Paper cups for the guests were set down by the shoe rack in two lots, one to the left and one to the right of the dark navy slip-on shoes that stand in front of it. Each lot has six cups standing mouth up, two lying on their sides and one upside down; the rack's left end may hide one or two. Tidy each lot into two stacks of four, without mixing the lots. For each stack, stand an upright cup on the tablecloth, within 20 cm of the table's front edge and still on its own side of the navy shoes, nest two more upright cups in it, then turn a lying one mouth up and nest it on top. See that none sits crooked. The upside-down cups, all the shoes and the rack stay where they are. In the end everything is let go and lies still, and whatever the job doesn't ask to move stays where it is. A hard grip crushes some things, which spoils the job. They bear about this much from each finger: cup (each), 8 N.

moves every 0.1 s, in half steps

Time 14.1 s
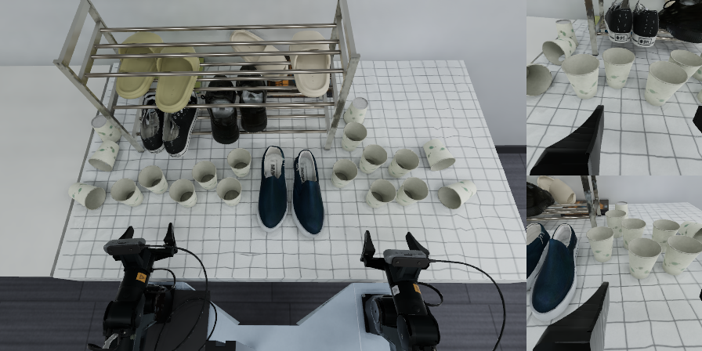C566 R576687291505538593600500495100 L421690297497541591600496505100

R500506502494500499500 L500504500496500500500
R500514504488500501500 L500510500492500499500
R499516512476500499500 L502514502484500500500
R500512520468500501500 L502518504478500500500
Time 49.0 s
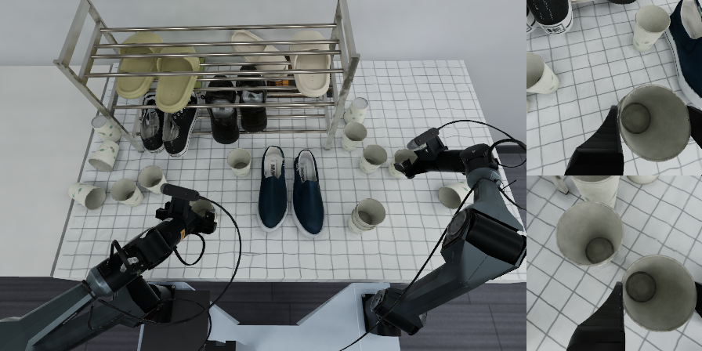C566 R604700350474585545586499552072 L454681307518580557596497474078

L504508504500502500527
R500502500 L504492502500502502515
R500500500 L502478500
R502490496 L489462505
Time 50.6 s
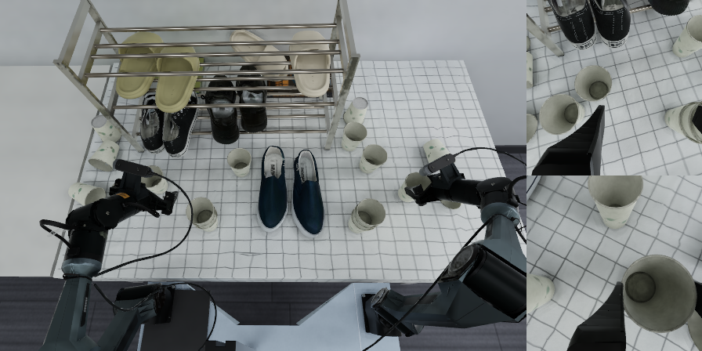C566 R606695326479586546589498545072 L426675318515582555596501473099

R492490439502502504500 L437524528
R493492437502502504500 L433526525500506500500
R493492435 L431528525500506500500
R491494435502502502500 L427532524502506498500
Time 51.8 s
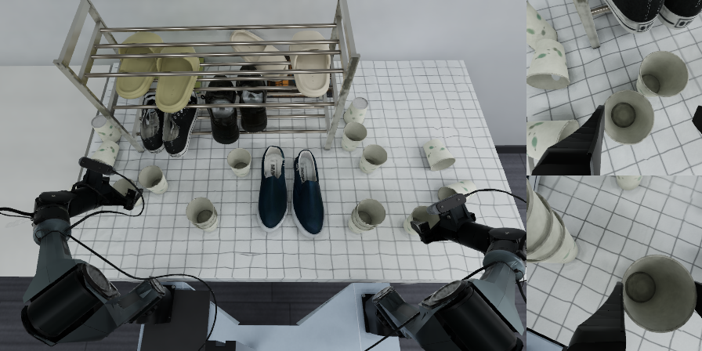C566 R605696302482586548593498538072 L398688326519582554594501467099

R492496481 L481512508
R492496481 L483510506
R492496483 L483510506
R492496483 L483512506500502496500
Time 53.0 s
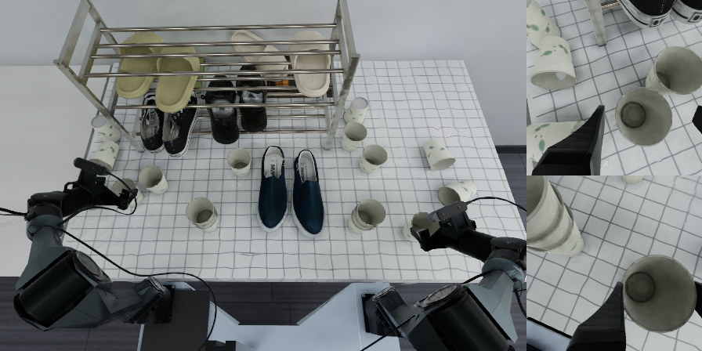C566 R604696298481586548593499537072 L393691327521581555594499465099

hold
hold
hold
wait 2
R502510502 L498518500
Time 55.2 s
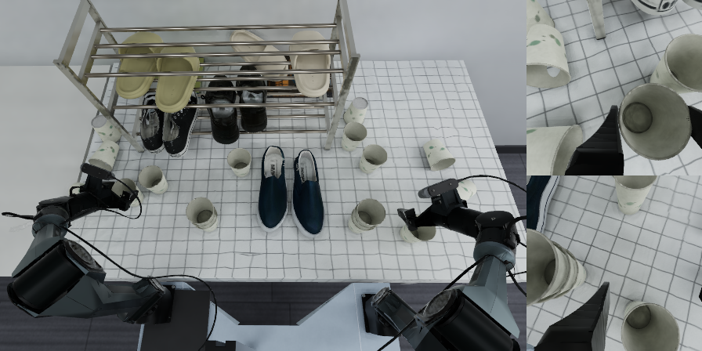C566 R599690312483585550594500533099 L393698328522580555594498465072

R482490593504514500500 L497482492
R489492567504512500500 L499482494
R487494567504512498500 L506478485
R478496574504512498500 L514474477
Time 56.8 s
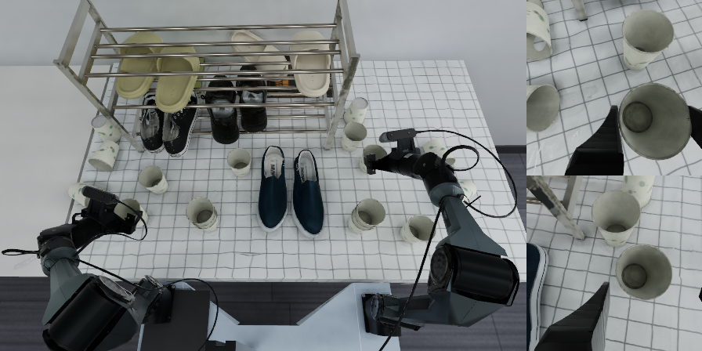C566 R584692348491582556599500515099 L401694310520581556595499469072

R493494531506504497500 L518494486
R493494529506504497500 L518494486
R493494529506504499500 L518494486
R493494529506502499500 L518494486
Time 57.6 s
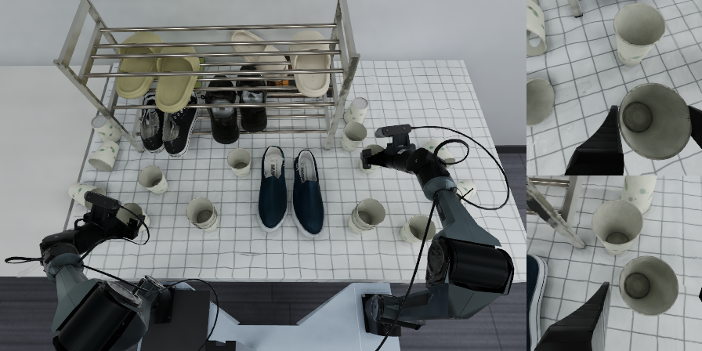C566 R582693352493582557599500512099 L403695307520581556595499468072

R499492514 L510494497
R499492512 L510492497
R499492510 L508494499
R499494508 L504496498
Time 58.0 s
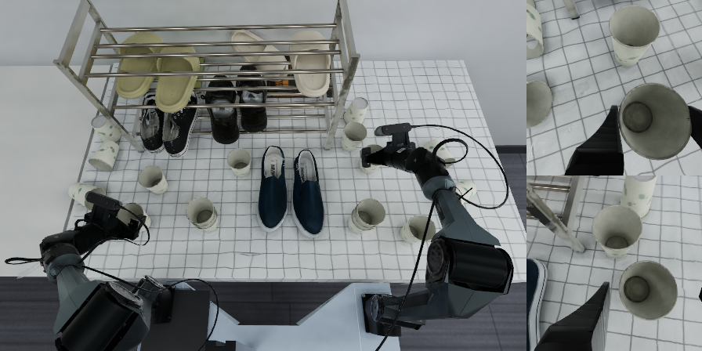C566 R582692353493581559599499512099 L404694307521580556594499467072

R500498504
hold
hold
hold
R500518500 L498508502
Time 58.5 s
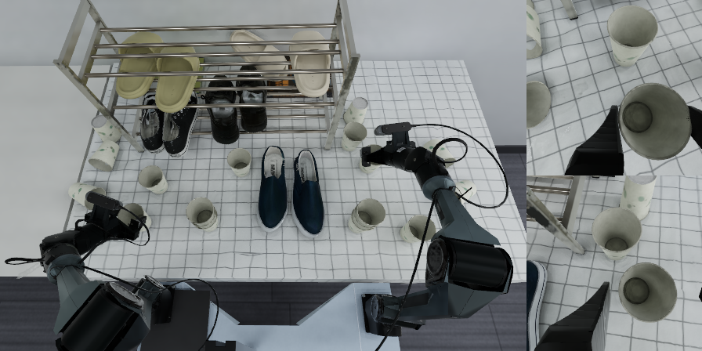C566 R582692354494580559599499512099 L404694307521580556594499466072

R500536500498498498500 L498518502
R500546500 L498522502
R496552496 L498524502
R497540494 L496520502
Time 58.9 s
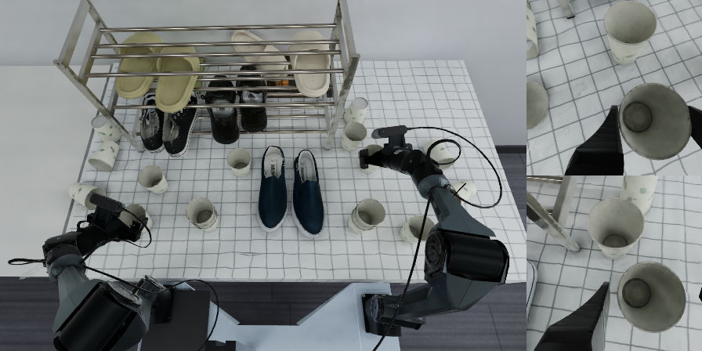C566 R582698355494580559599498513099 L405696307521580556593500464072

R497528494 L496516502
R497516492 L496510504498496498527
R497512492 L496508504498494498527
R497510492498500502471 L496502502498494498515
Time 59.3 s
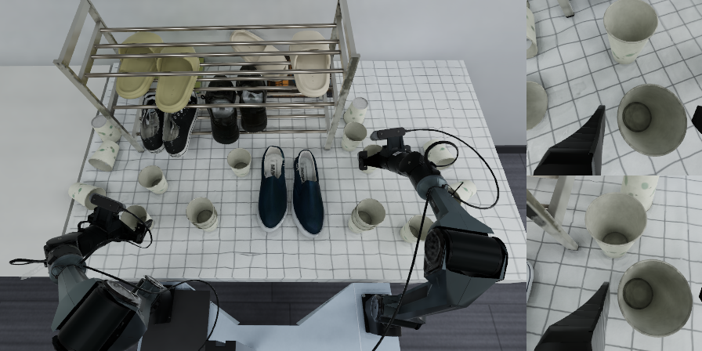C566 R582700355494580560599498513092 L405697307521580556593500464098

R497508492498500502471 L494498501498494498500
R497508492498500502485 L496488500
R499508492 L496480500
R499506492 L498472502
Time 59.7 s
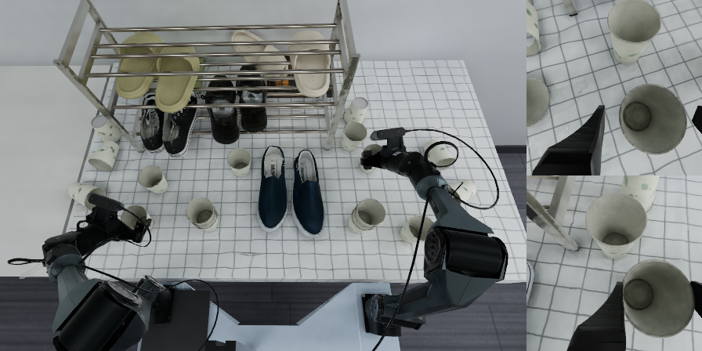C566 R582700355494580560599498513072 L404695307521581556594499467098

R499504492 L500468504
R499492486 L505472513500496500500
R500478482 L508476521
R510462463498502502500 L509480529500492500500
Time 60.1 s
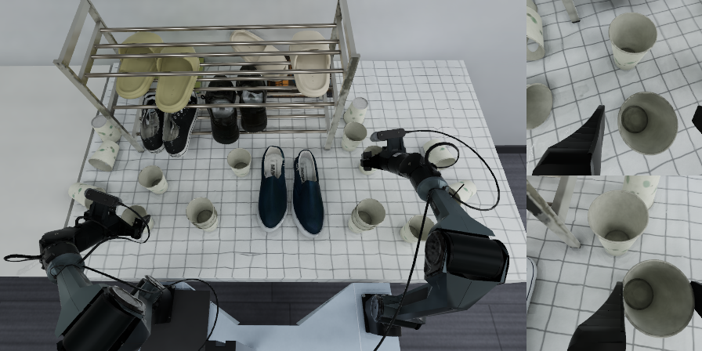C566 R582699353494580559599498513072 L405692308521581555595497468098

R521446450500504502500 L504484535500490502500
R527450455 L497488530500490504500
R532454449500506502500 L494490534502490504500
R534454441500508502500 L496492538502490504500
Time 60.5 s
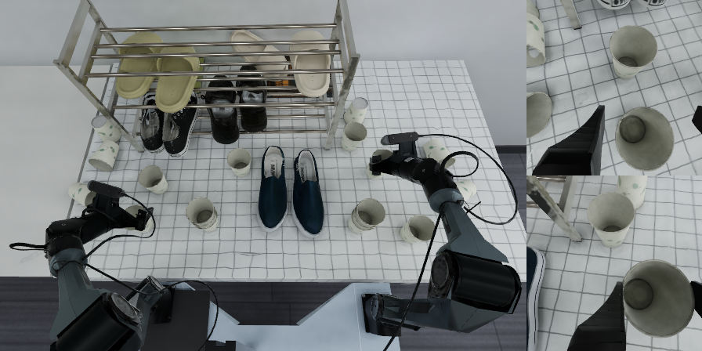C566 R585691345494580559599500510072 L407690313519581556596497471098

R537452432500508502500 L500492542502488502500
R538450430500508500500 L499496544500486502500
R538452428500508500500 L499498544500486502500
R536452425500508498500 L499498546500486502500
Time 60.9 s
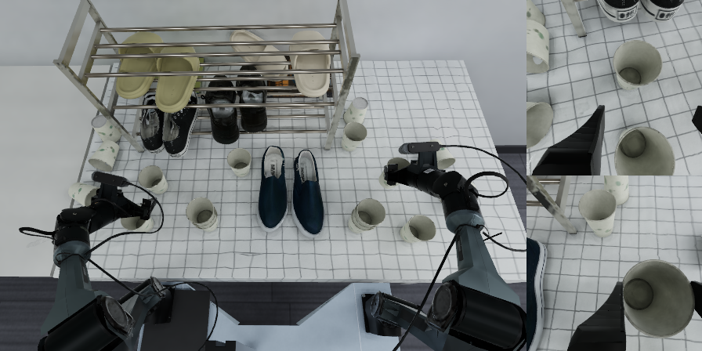C566 R591684334497580560600501504072 L408690319515581557597498477098

R534454423500508498500 L499498546500486502500
R534456423500508498500 L499498548500486502500
R532458423500508498500 L501498548502488502500
R532466421500508498500 L501500548502488502500
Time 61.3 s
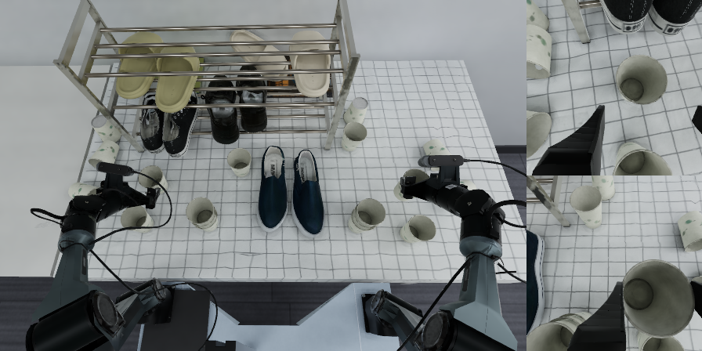C566 R597677322501580560600500499072 L410690326512581557598498482098

R529472419498510498500 L501500548502488502500
R526478422498510500500 L501500544502488502500
R516484443500508500500 L498498534504490502500
R513492453500506500500 L499498530504492502500
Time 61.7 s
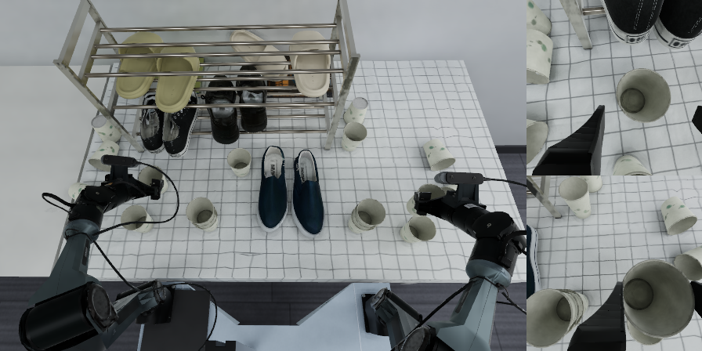C566 R602674310505580560600499493072 L411691331509582557599498487098

R511496457500506500500 L499498528504492502500
R510498459 L499496528504494502500
R508498465500504500500 L497496526504494502500
R505498472500504500500 L495496524504496502500
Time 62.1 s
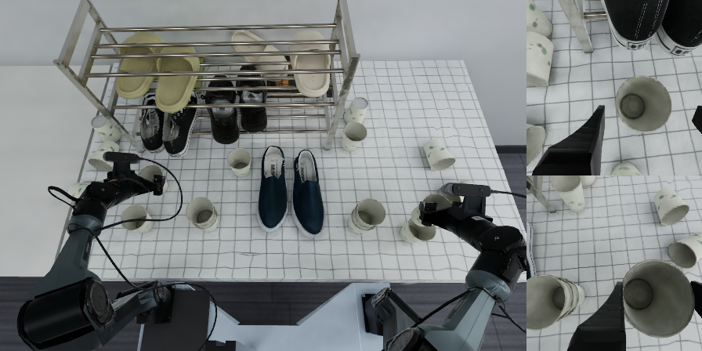C566 R604675304507581559600499490072 L411691334508581557599498490098

R505496476 L496496520
R504496480500504500500 L496496520504496502500
R504496480 L498496518
R502496482 L498496518
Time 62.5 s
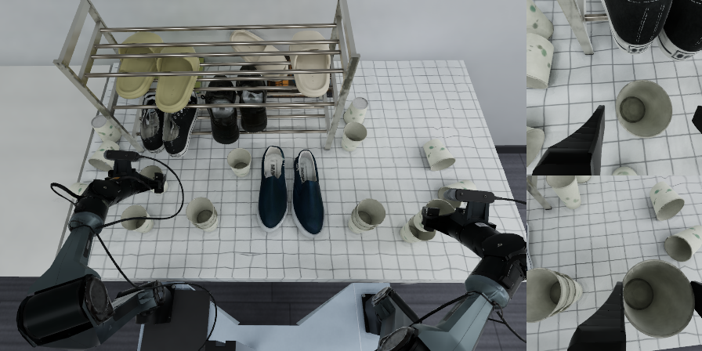C566 R605675301508581558599499488072 L411691335507581558600497491098

R502496482500502498500 L498496518
R499496488 L496496516
R499494492 L495496514
R500494496 L495496514
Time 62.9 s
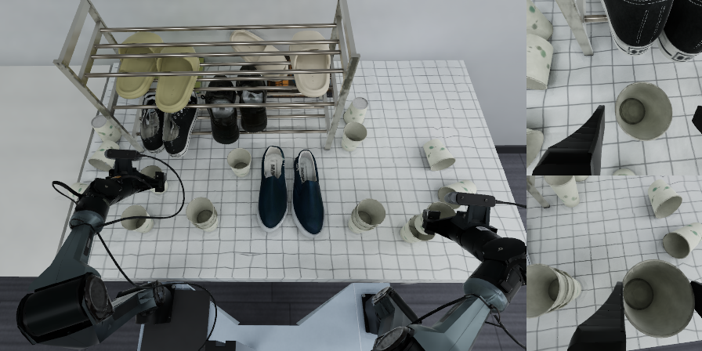C566 R605675299509581558599498487072 L412691336507581558600497491098

R500494496 L495494512
R500494498 L495494512
R498494498 L497496510
R500494498 L499498506
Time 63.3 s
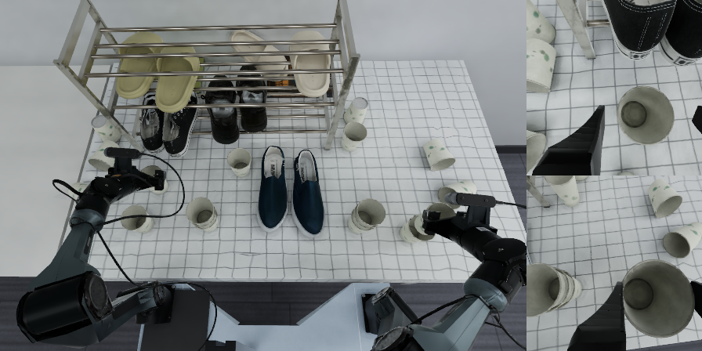C566 R605675299509581558599499487072 L411691337506581559600499492098

R500494498
R502496500
R502496502
R502496502
R502496502
R502496502
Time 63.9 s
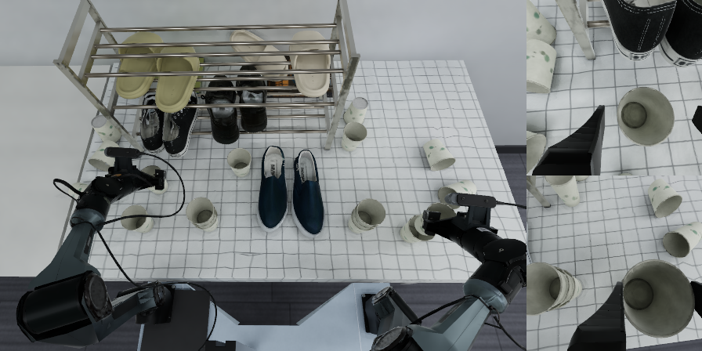C566 R605675299509581558599499487072 L411691337506581559600499492098

hold
hold
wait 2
R502516502 L500518500
R502532504500500498500 L500536502498498500500
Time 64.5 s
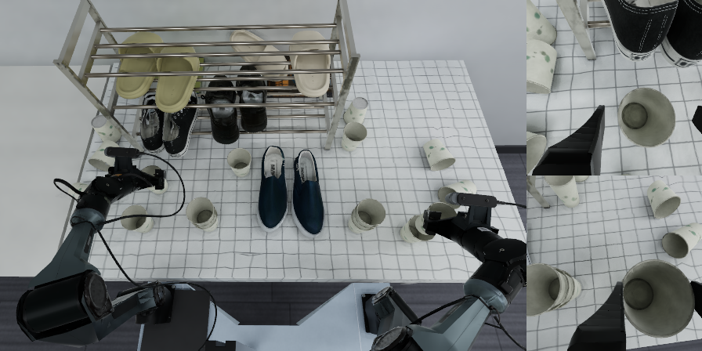C566 R605675299510580559599498487072 L411692338505580559600499492098

R502556502 L500546500
R502572502 L502550496
R500572502 L503538494
R502566502 L503524494
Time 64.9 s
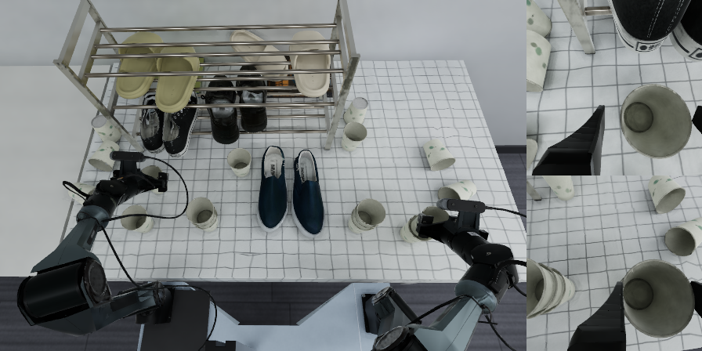C566 R605684299511580559599496487072 L411698338505581559600499493098

R500554502 L503514494
R500542500 L505510494
R498532500 L505508494498500498472
R498524498 L505508492498500498472
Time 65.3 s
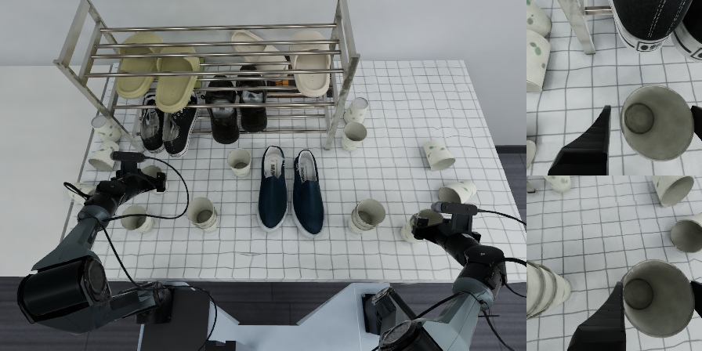C566 R606689299511580559599496487072 L411698339505580559600499493079

R498518498498502502527 L505508492498500498485
R496516498498502502527 L503506494
R496498496498502502515 L503504494
R495482493 L503502494
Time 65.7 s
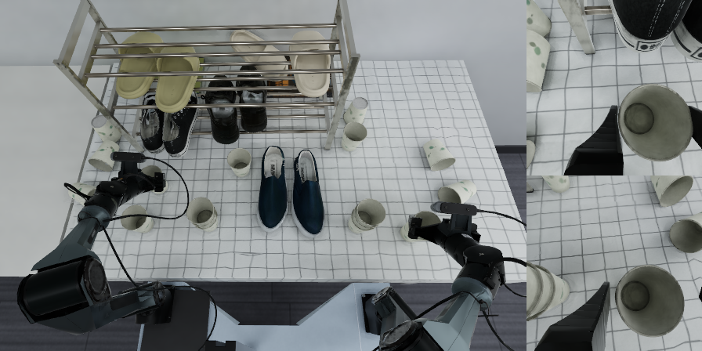C566 R606689299512580559599496486098 L411698339505580559600499493073

R491468511498496504500 L503496492
R487460529500490504500 L503490492
R478472552502486504500 L501478488
R473490569502484504500 L497466486
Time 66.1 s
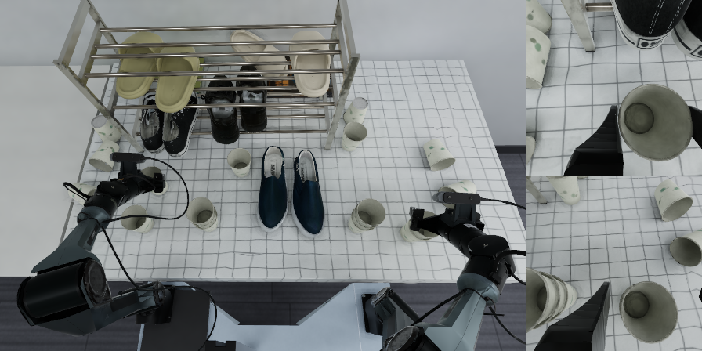C566 R604682305507579561600496493099 L411698337505581558600498494073

R472500571500486504500 L497460488504502500500
R476506574500488504500 L489450489506502501500
R476508578502488502500 L483440488508500501500
R471510581502486502500 L483434486506500501500
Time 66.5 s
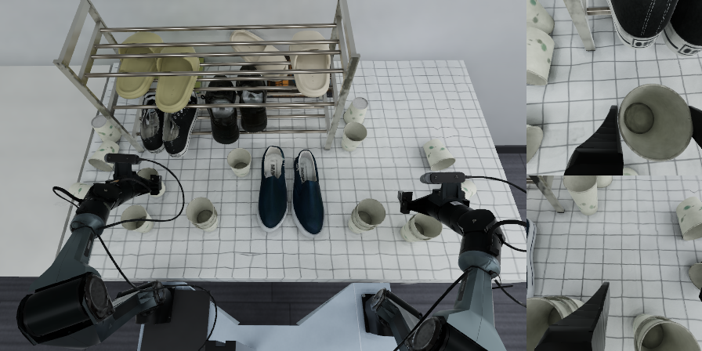C566 R598683318500579561600498502099 L410692334507581558600497492073

R480508560502492502500 L487448491
R478508560502494502500 L487446489506500501500
R473510568502492502500 L484442484506500501500
R468510579502490502500 L482432480506500501500
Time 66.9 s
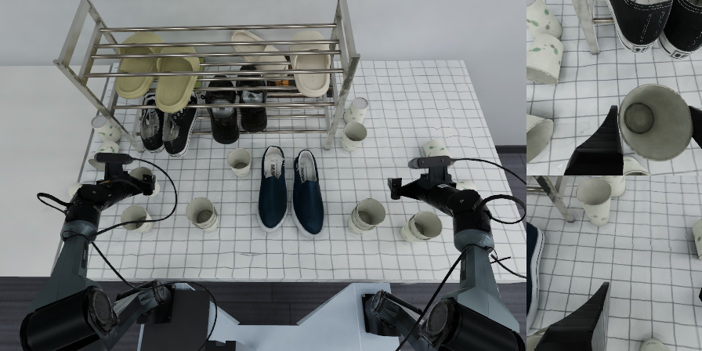C566 R594684328495579562600499509099 L409686331507580560600497492073

R478508560502492502500 L486444484
R476510560502494502500 L488448483
R471512567502492502500 L488448479504498502500
R464512579502490500500 L487444474506498503500
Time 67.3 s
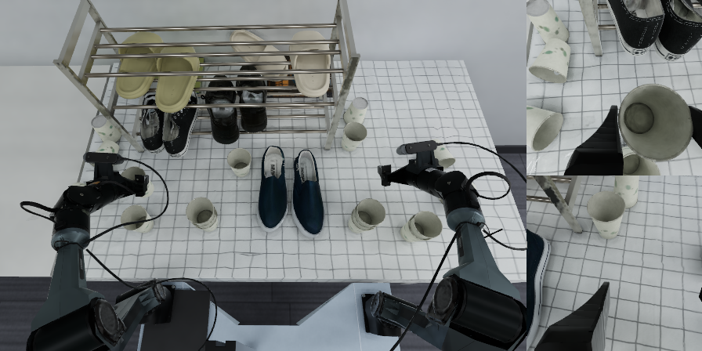C566 R589685339491578562599500515099 L407679328507579560600496493073

R474510558502494500500 L488454483
R474510558502494500500 L488462479
R471512565502492500500 L489464473
R464514577502490500500 L489464469502498504500
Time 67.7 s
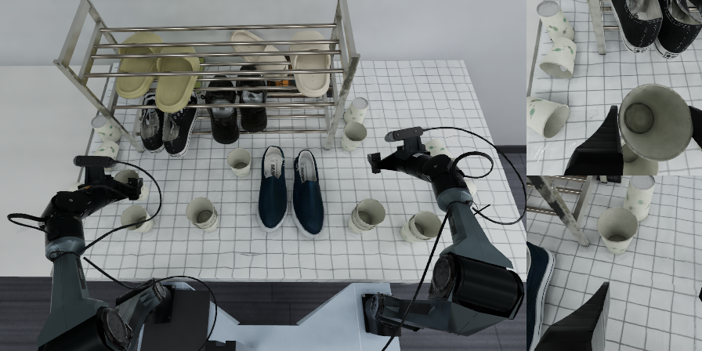C566 R584687350487578562598500521099 L405675324507579561600496494073

R472512555502494500500 L494468477
R472514555502494500500 L493476471
R467514563502492500500 L492482461500498504500
R464514573504490500500 L493486453
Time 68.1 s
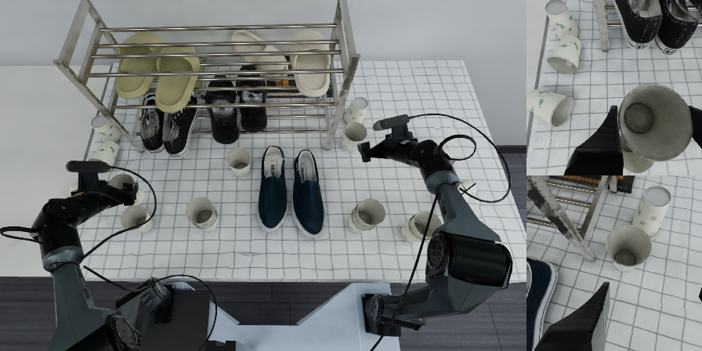C566 R578688360484577562597500526099 L404673319505579561600497496073

R472512555502494500500 L498490462
R475512548502494500500 L498494464498498504500
R477512542 L499496468
R480512540502496498500 L499496468
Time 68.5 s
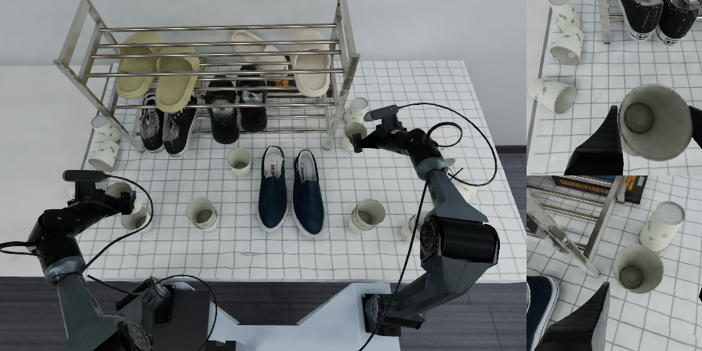C566 R573690368481576562596500530099 L404673314504580560600498497073

R483512532502496498500 L499498470
R487510527 L501496476500500502500
R490508523 L502494482
R492508521502498500500 L501492486
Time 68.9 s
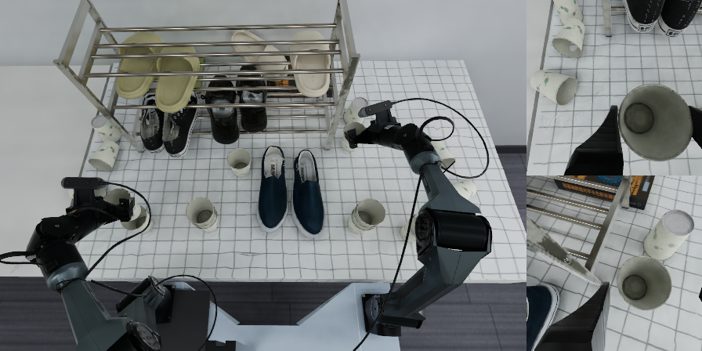C566 R571691372480575562595499531099 L403674310503581559600498497073

R492508519 L501492486500500502500
R492508519500498498500 L501492486
R490508519 L501494486
R493508513500498498500 L501494488
